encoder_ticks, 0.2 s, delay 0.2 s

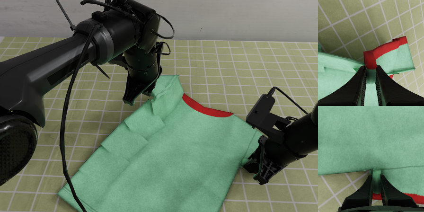R joints 11 100 -49 35 29 -71, 323 -175 17, 21 31 -93, 80 -60 -2, 11. L joints -29 125 -112 7 61 -98, 463 50 111, 35 -8 -93, 83 -43 35, 11. Camera 21 30 514, 69 -1 -72, -1 -100 1
2173,3187,1493,2441,2380,1245,11,1722,3465,770,2133,2738,929,11

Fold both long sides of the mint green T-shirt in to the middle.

2173,3187,1493,2441,2380,1245,0,1639,3468,802,2172,2716,826,0
